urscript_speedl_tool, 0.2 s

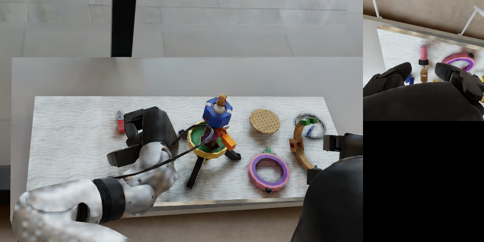R 352 673 450, -15 90 41, -94 1 -35, 37, tips -21 76 125, -20 121 117, -53 60 56. L -10 687 470, -75 61 25, 52 31 80, 49, tips 5 53 129, 5 110 133, 42 40 58. Camera 780, 11 78 62, 99 -14 0

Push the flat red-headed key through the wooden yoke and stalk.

speedl(in_tool([0.000, 0.000, 0.000, 0.00, 0.00, 0.00]), a=5) # right
rq_move(165) # right
set_thumb([0.000, 0.000, 0.000]) # right
set_index([0.000, 0.000, 0.000]) # right
set_middle([0.000, 0.000, 0.000]) # right
speedl(in_tool([0.062, -0.009, -0.042, 0.00, 0.00, 0.00]), a=5) # left
rq_move(108) # left
set_thumb([0.000, 0.000, 0.000]) # left
set_index([0.000, 0.000, 0.000]) # left
set_middle([0.000, 0.000, 0.000]) # left
